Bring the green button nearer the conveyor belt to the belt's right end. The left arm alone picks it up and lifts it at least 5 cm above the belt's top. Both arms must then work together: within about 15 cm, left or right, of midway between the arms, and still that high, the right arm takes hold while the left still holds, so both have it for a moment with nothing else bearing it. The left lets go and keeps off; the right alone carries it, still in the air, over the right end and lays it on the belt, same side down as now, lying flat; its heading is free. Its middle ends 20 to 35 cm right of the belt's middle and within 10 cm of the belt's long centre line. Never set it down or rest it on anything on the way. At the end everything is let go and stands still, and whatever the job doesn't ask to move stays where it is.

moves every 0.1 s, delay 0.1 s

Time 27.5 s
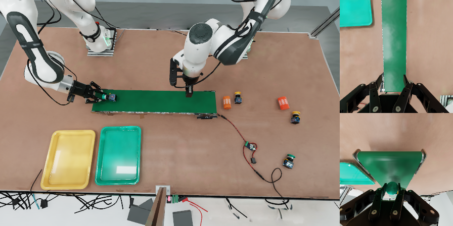C571 R405708344571570497503501600040e364569421 L526675339500600499502501600069e603570424

R497511496
R497510496
R497509496
R498507496
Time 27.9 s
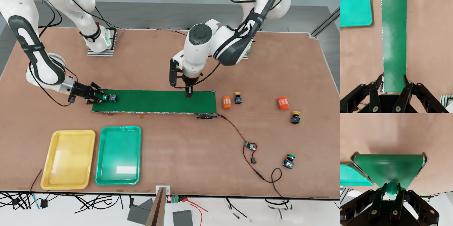C571 R405710344571571498502501600040e364570419 L526675339500600500502500600069e603570423

R498506496
R498504496
R498503496
R498502496
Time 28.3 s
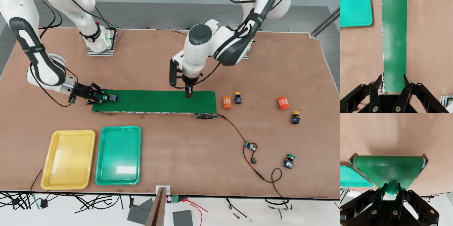C571 R405711344571571498502501600040e364571418 L525675339500600500502500600069e603570423

R498502496
R499502496
R499502498
hold
hold
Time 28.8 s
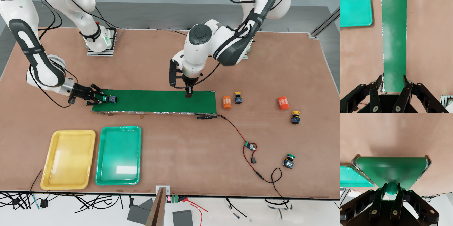C571 R404712342571571497503501600040e364571417 L525675339500600500502500600069e603570423

R501499503
R500499503
R500499503
R500499502
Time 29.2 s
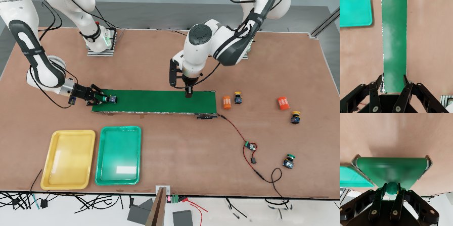C571 R404712342571570498502501600040e363572417 L525675339500600500502500600069e603570423

hold
hold
hold
R500499501500500501530
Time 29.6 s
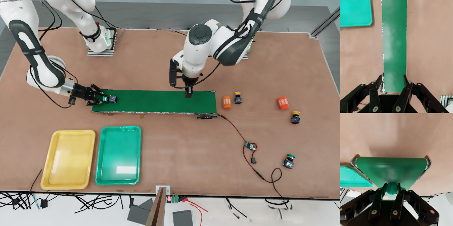C571 R404712343571570499501501600040e363572417 L525675339500600500502500600069e603570423

R500499501500500501530
R500499501500500501530
R500499500501501500521
R500499500501501500510
